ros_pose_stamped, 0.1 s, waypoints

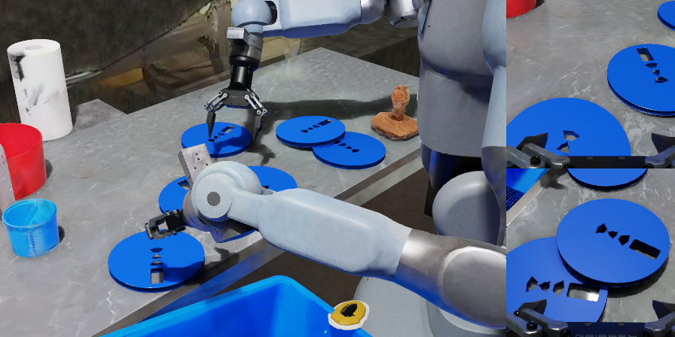R 466 -244 85, 7 63 -77, 98 -18 -6, 103. L 505 98 88, 41 -64 -64, -82 -58 5, 103. Camera 251 1018 742, 11 -86 -50, -99 -13 0
right_pose: {position: {x: 0.4661, y: -0.2442, z: 0.0851}, orientation: {x: -0.730, y: -0.595, z: -0.240, w: 0.235}}
right_gripper: {position: 0.1034}
left_pose: {position: {x: 0.5046, y: 0.0984, z: 0.0883}, orientation: {x: 0.810, y: -0.407, z: 0.362, w: 0.215}}
left_gripper: {position: 0.1034}

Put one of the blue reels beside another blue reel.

right_pose: {position: {x: 0.4883, y: -0.2324, z: 0.0755}, orientation: {x: -0.702, y: -0.633, z: -0.217, w: 0.244}}
left_pose: {position: {x: 0.5026, y: 0.0706, z: 0.0810}, orientation: {x: 0.802, y: -0.438, z: 0.337, w: 0.226}}
